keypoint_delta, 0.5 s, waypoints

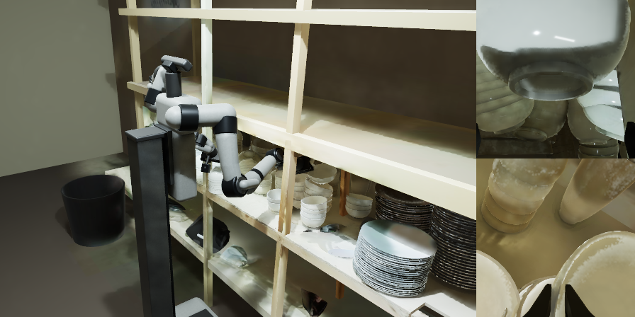R 331 698 1776, 71 45 55, 71 -45 -55, 8. L -103 748 1993, 27 76 59, -91 0 42, 88. Camera 906, 0 34 94, 100 0 0

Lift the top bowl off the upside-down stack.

R505510504499514486489522494 L500551501497499499497502500
